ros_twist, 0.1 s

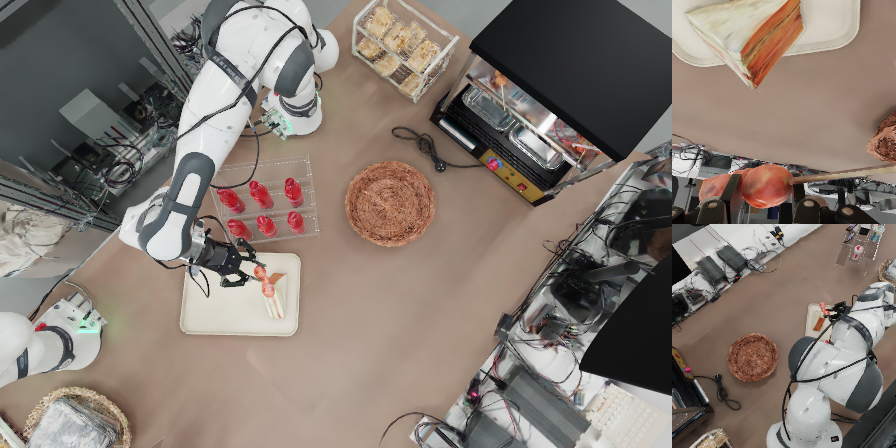R 316 -488 223, 74 29 -61, -42 91 -7, 34. Camera 525 -410 1214, -14 16 -98, 75 67 0

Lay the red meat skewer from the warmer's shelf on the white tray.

twist: {linear: {x: -0.051, y: -0.103, z: -0.033}, angular: {x: -0.03, y: 0.02, z: -0.06}}
gripper: {position: 0.000}
